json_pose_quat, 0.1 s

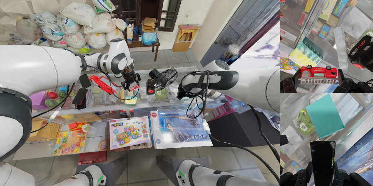R 502 -347 110, 12 11 -99, -69 -70 -17, 46. L 549 28 154, -16 -17 -97, 54 -84 6, 76. Camera 152 -1 767, 50 -2 -87, -5 -100 0
{"right": {"position": [0.502, -0.347, 0.110], "rotation": [0.075, -0.922, 0.378, -0.035], "gripper": 0.046}, "left": {"position": [0.549, 0.028, 0.154], "rotation": [0.060, 0.953, 0.279, -0.101], "gripper": 0.076}}

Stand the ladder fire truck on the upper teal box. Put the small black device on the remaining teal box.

{"right": {"position": [0.536, -0.375, 0.110], "rotation": [0.062, -0.926, 0.371, -0.024], "gripper": 0.006}, "left": {"position": [0.523, 0.030, 0.156], "rotation": [0.059, 0.891, 0.444, -0.073], "gripper": 0.036}}
